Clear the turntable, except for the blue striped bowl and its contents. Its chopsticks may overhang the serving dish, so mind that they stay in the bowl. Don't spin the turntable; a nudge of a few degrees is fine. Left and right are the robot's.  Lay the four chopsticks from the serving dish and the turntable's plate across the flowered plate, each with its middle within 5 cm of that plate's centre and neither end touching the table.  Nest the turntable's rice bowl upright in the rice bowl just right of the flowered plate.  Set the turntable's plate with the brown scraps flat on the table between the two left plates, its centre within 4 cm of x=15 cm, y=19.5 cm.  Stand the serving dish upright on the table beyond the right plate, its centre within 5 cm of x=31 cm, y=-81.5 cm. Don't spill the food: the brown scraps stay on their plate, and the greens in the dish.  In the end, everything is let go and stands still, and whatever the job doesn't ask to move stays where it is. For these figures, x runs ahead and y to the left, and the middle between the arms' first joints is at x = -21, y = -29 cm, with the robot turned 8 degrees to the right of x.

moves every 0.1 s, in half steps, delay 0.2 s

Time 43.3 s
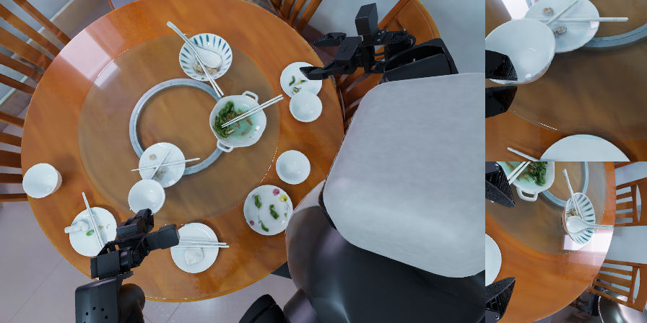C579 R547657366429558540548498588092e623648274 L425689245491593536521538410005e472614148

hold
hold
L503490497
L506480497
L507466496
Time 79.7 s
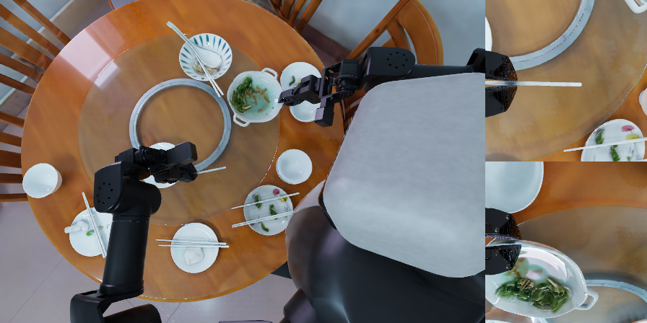C579 R535690346442581511421441516005e652613316 L464691276539592499520491403005e449615192

R538494626503516500496 L612500450487500496496
R533492629501514501496 L613500449487500496496
R527490631501514501496 L613502449487502496496
R526494633503516500496 L617502450487502496496
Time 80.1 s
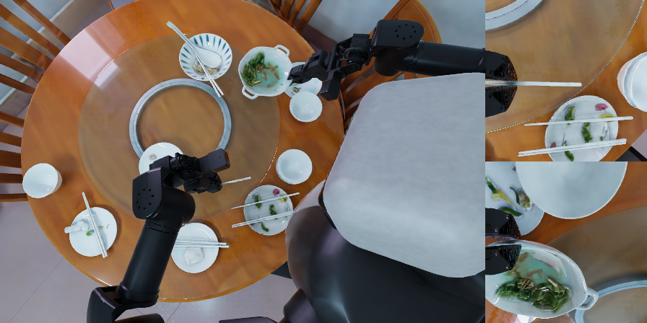C579 R544690372444581517423441525005e651609321 L488691265540591491522481404005e451618189

R519504631503516500496 L617504450487502496496
R510510629501514501496 L616506449487502496496
R503514619501512501496 L610510449489502494496
R496518606503512503496 L605514452489502494496
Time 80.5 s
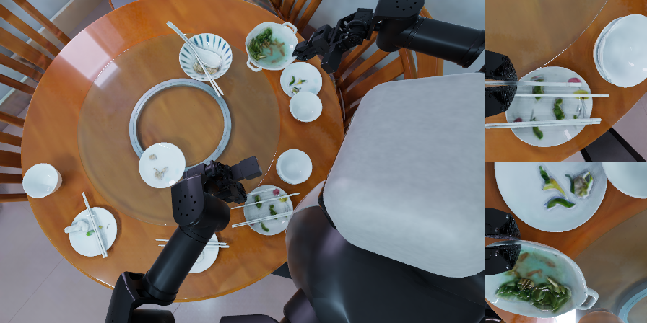C579 R549692394446581523425442532005e645609327 L506692257541590485523473406005e454623190

R494526571501508501496 L583520462492502497496
R496530547501506501496 L568524472494502497496
R494528523 L542528486
R496526510 L524530496e506508511
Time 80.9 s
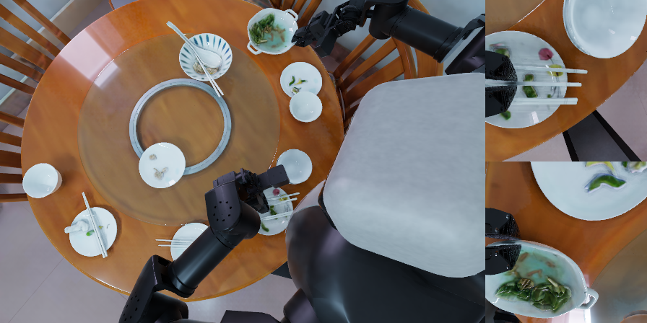C579 R549697411448581527427442536005e635615333 L524695249543588479522467408005e459629194

R496520504 L510526501e501502510
R496518504 L506520500
R497508506 L506512500
R499502504 L504506499
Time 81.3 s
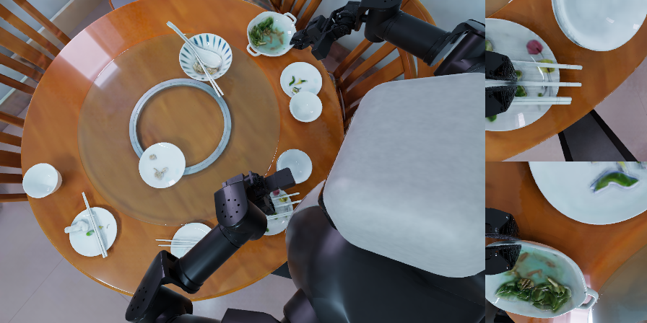C579 R549703412448581527428441537005e631618333 L528700248544587478522466408005e460631195

hold
hold
R501500501499500499524 L501500501500500500514
R501500501499500499524 L501500501500500500510
R501502499499500499520 L500500500500500500508
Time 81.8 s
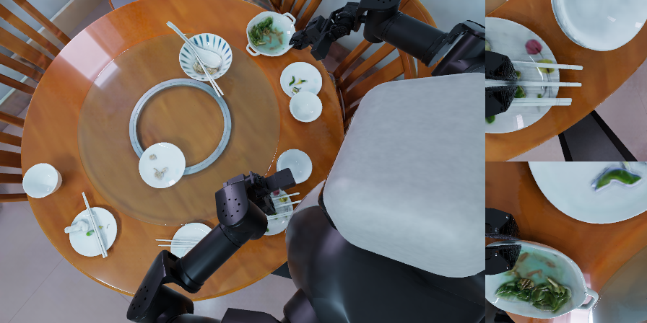C579 R549703413448581527428441536006e630618333 L528701248544587478521466408005e461631195

R506506497499500499508
R504506496
R506508497
R506508497
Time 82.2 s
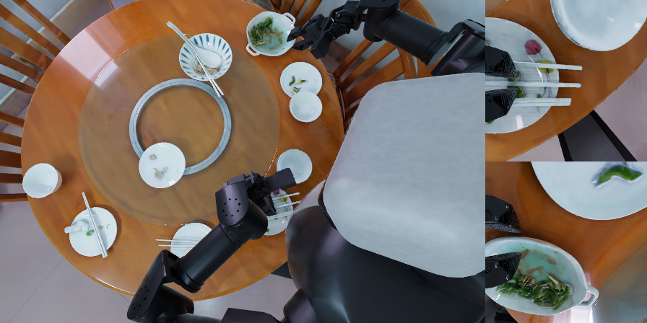C579 R548703413447580527428441536027e630618334 L528701248544587478521466408013e461631195

R506508497
R511496491 L493486504
R517488489 L487474507
R527474487 L472456514
R531466486 L462446516503500503500
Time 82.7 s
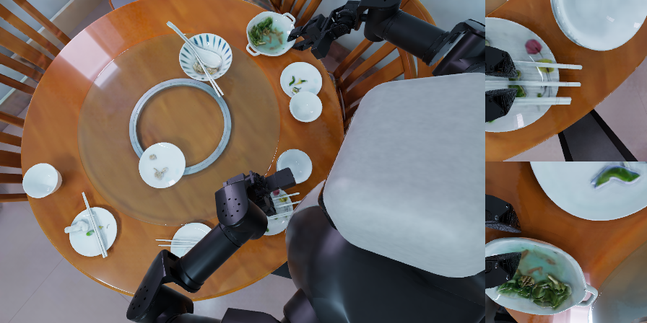C579 R549702413447580527428441536027e631617333 L528699248544587477521466409013e460631195

R541456479 L436462521517494514508
R547448476 L421480520528490523508
R557446472 L400496513537484531507
R562444466 L388502513544482535500
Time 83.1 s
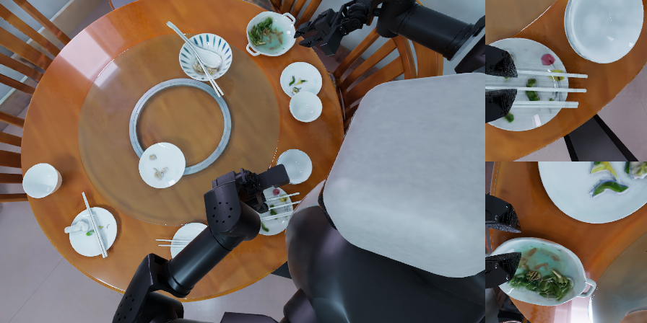C579 R554693410447580527429440537027e640610332 L518692252539591485525474407017e456625192

R551464472 L385504504544482535500
R535480479 L385504504542482537500
R520494489 L384502506542482537500
R508500494 L387502506542482537500
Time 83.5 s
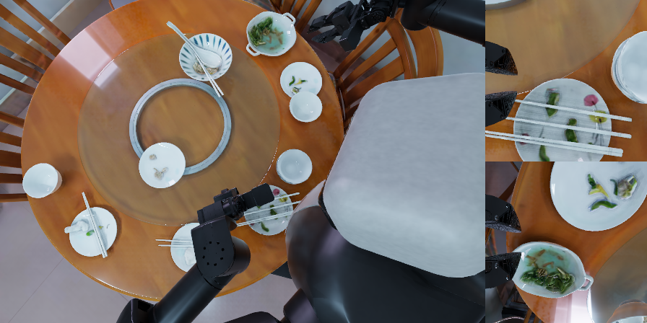C579 R563682405447580527428441536027e649598329 L495692257514597520539514409022e454615173

R504504496 L384502503542480537500
R503506497 L385504502542480537500
R504504499 L381506497541480538500
R504504499 L383506499541480538500
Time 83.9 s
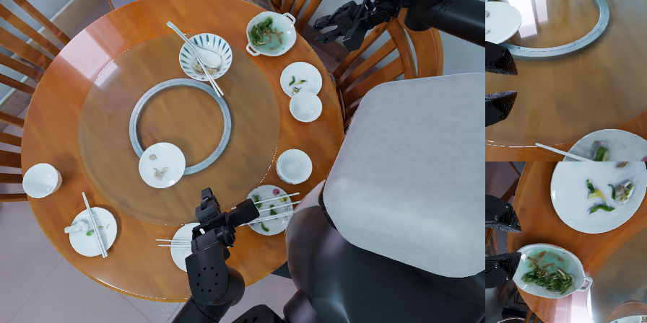C579 R565681405447580527428441537027e651599327 L471691261484584552541554426022e457606159

R504504499 L398510500534484531500
R504504499 L414512502528488525500
R504504499 L445514510517492514500e516528499
R504504499 L472522511504496504500e516530501
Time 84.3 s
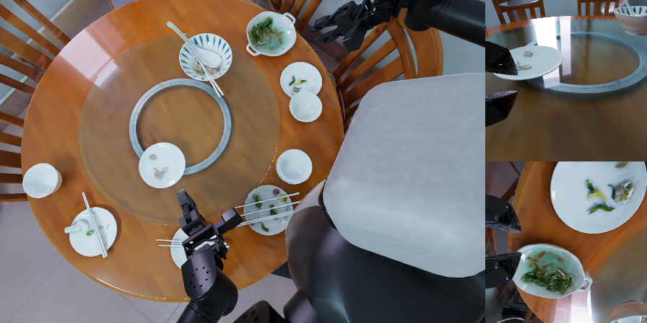C579 R565681405447580527428441536027e651599327 L447691263456555571530583453022e460605155

R504504499 L490512510
R503504500 L494504503
hold
hold
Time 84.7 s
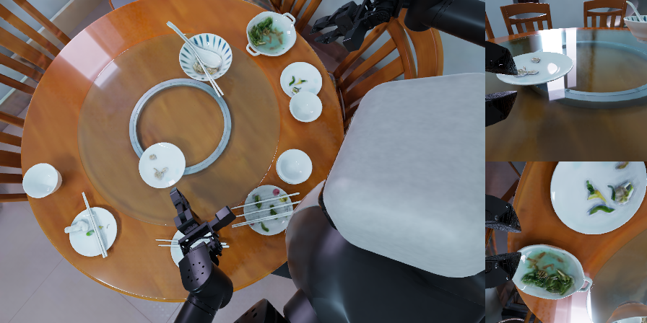C579 R565682404448581527428441537027e651599327 L444693264454553571529585455022e461608155

hold
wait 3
L497506506
L492512511
L483516520
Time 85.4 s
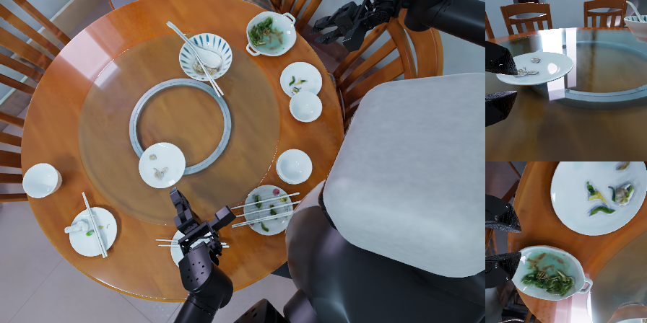C579 R565682404448581527428441537027e651599327 L444694264454553571529584455022e461609155

L477520525
L476516530
L479510530
L483502525
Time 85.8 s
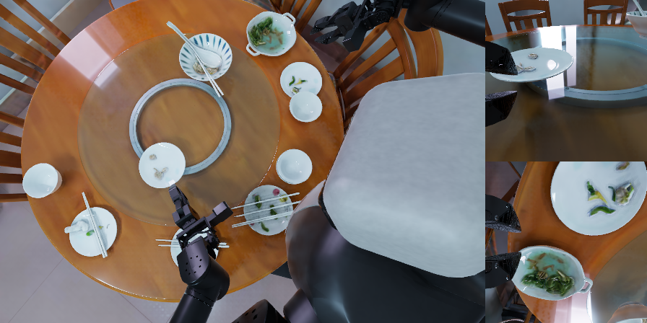C579 R565682404448581527428441537027e651599327 L441698268454554571530584455022e462612157

L486500520
L490498513501500501478
L494496506501500501478
L499498501501500501485
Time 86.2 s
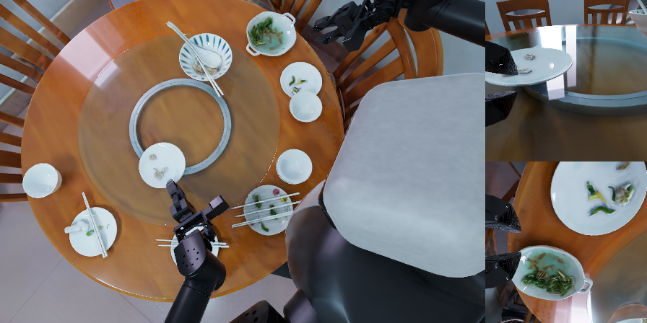C579 R565682404448581527428441537027e651599327 L438699272454554571529584455019e462615160

hold
hold
hold
L500492500
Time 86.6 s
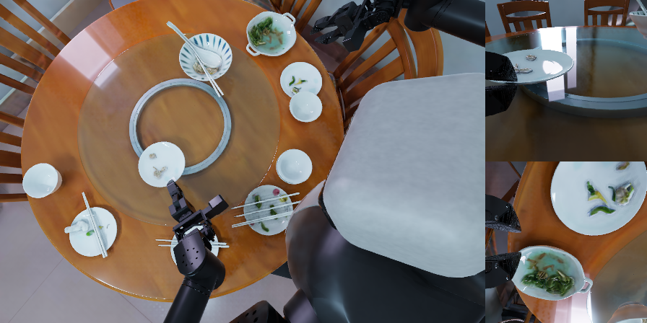C579 R565682404448581527428441537027e651599327 L438699273454553571529585456003e462615160

L500484500503500503498
L501470499507500504498
L501458499508500506498
L499462499507500504498
L499470501507500504498
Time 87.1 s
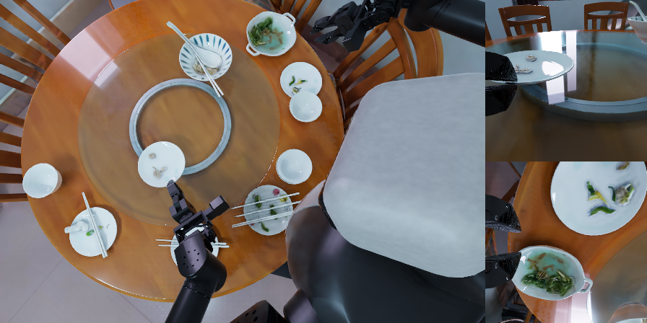C579 R565682404448581527428441537027e651599327 L438696272453551572528586458003e462614159

L497482500
L499490501
L496492501
L497492503
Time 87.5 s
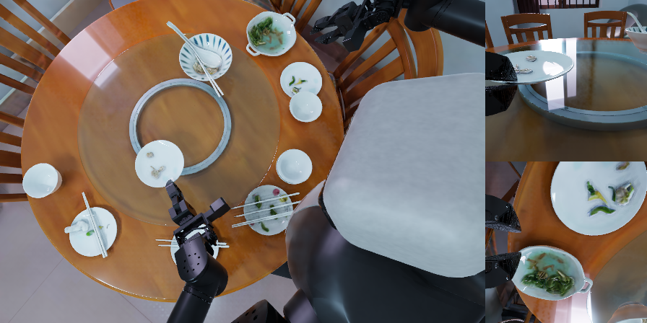C579 R565682404448581527428441537027e651599327 L438692272452548574526588460003e461613158

L497492503
L497492503
L497492503
L497494503
L497496503
L499496501
L499496501
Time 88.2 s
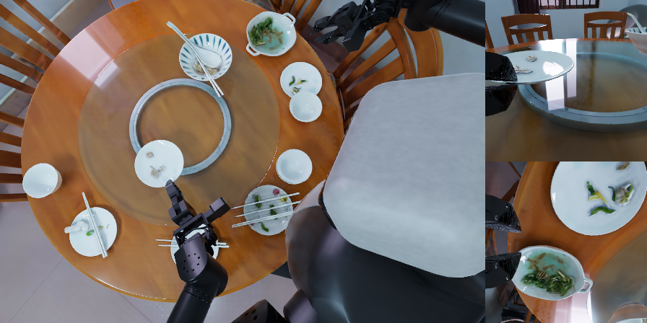C579 R565682404448581527428441537027e651599327 L438691272452547574526588461003e461612158

L499496501
L499496501
L499496501
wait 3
L497500492
L496500484
L493504462499498499498
L491506446
L486508421497496500498
L484508405497494500498
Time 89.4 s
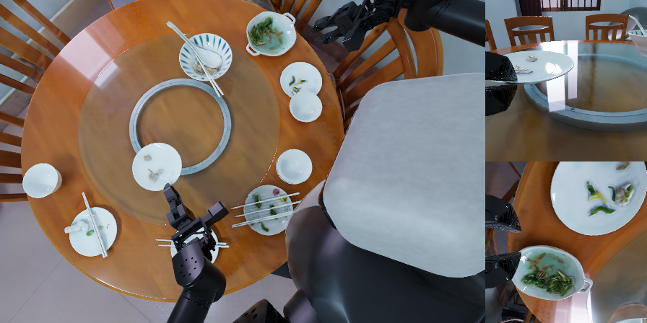C579 R565682404448581527428441537027e651599327 L437690267451546574526589462003e461608156

L483510395497494500498
L480512393497494500498
L479514388496494499498
L479518385496494499498
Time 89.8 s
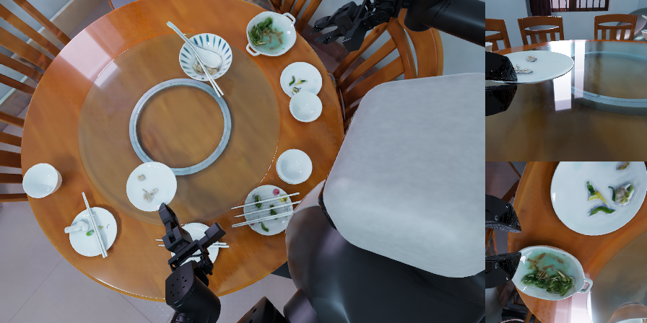C579 R565682404448581527428441537027e651599327 L433691247448546572527589464003e459595151

L479518385497494500498
L479518385496494499498
L479518385494494500498
L479516385496494501498
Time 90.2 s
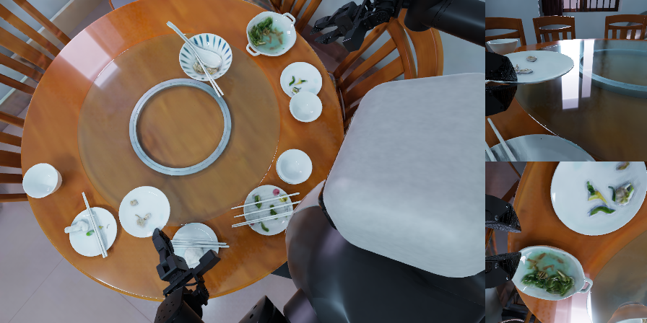C579 R565682404448581527428441537027e651599327 L429693227446546570530589465003e458585149

L480518384496494499498
L479516383496492499498
L477512384496492499498
L481512388496494499498
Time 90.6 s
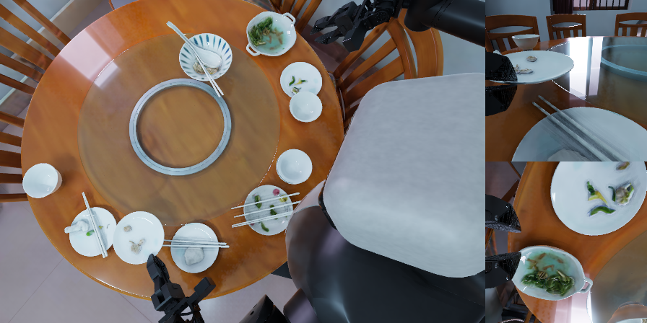C579 R565682404448581527428441537027e651599327 L425694208443546568530589466003e458580149

L483518404494496500498
L487524419494496500498
L496532451
L500538469497496497498
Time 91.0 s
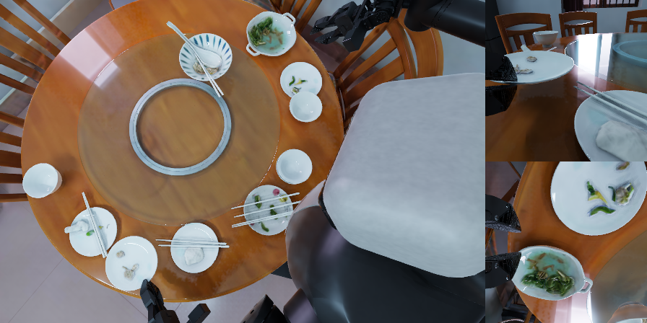C579 R565682404448581527428441537027e651599327 L421696190441547566532588466003e459580148

L501538487496498496498
L501536490
L499526496
L500524497
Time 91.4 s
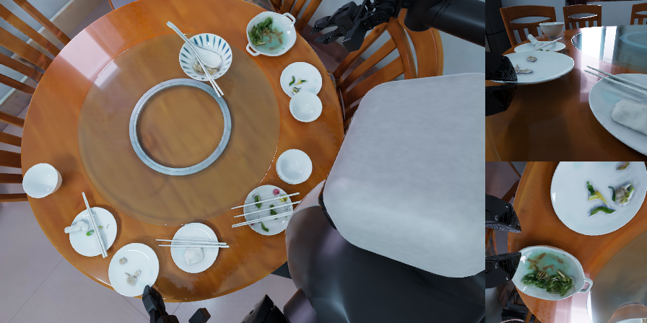C579 R565682404448581527428441537027e651599327 L421703185441549564533587464003e460585147

L499514499
L500508497
L497502497
L500502497
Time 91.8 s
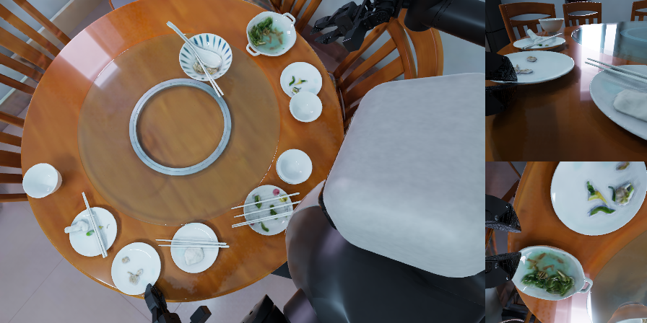C579 R565682404448581527428441537027e651599327 L421706185441549564533587464003e461588147

L500502497
L500504497
L500504497
L500502497
hold
L500502497
L500502497
L500502497
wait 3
L500502497499500499518
L499502499499500499518
L499500499499500499515
L500500500500500500506
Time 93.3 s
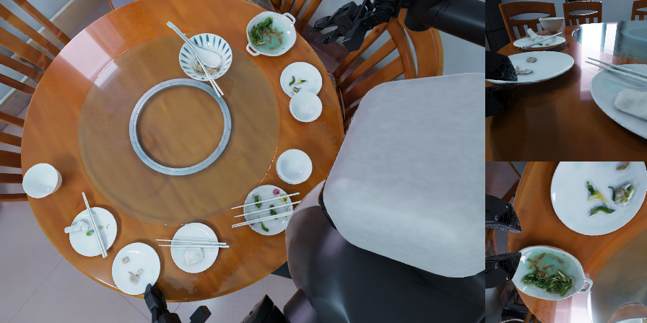C579 R565682404448581527428441537027e651599327 L421706184441550564534587464009e461588147

hold
hold
hold
hold
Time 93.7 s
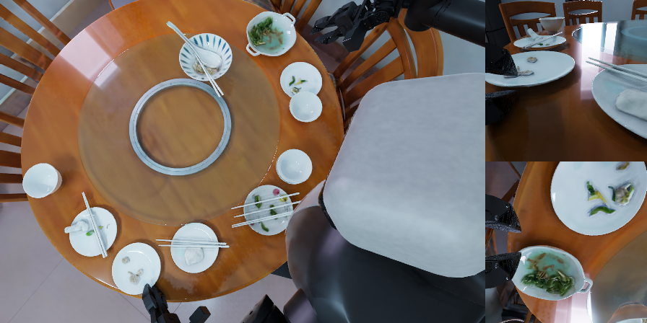C579 R565682404448581527428441537027e651599327 L421706184441550563534587463019e461587147

L510496490
L517492480
L528484469
L532478465
L527458470496500496500
L520442477493500493500
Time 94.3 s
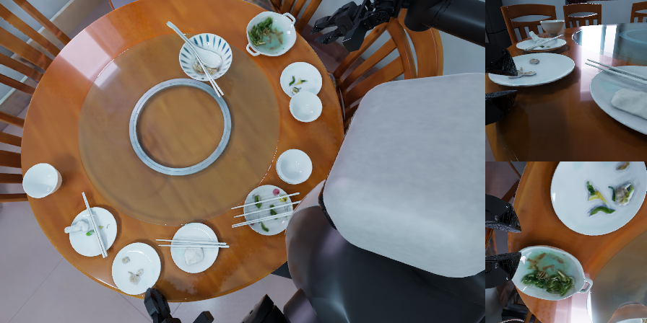C579 R565682404448581527428441537027e651599327 L424703181441549564533587464019e460585147

L528428466496500496500
L547428450
L547454450
L532472465
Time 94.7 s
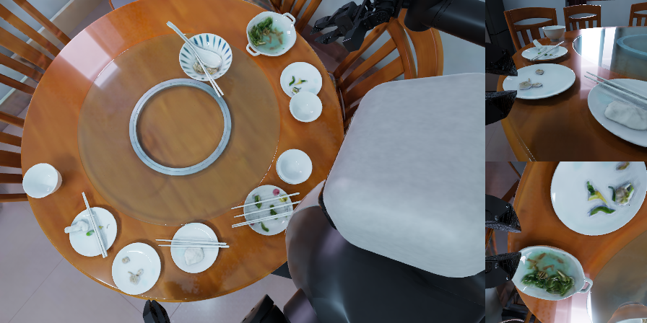C579 R565682404448581527428441537027e651599327 L429691175442551563535586463019e458574149

L517488483
L507496493
hold
hold
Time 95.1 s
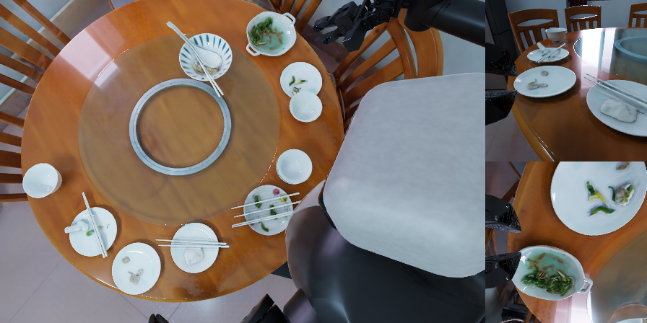C579 R565682404448581527428441537027e651599327 L434686170442552562536585462019e458570150

hold
hold
hold
hold
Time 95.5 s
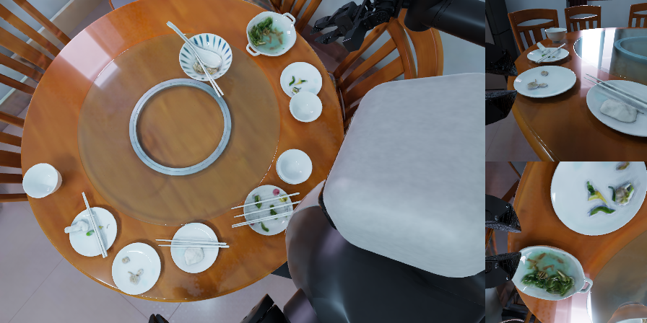C579 R565682404448581527428441537027e651599327 L434686170442552562536585462019e458570150

hold
hold
hold
hold
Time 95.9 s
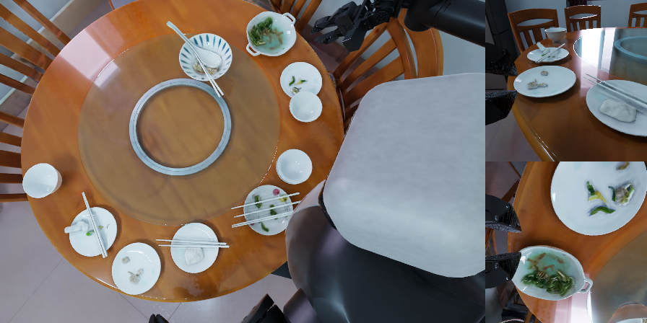C579 R565682404448581527428441537027e651599327 L435686170442552562536585462019e458570150

hold
hold
hold
hold
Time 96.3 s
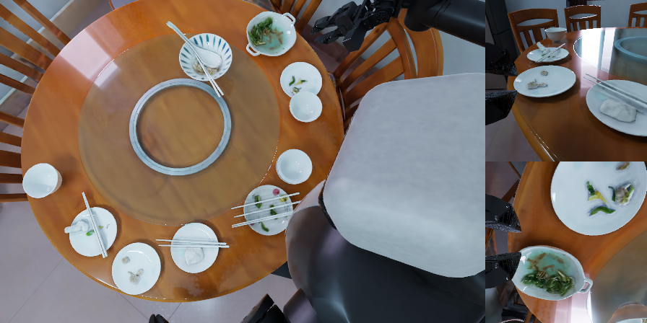C579 R565682404448581527428441537027e651599327 L435686170442553562536585462019e458570150

done
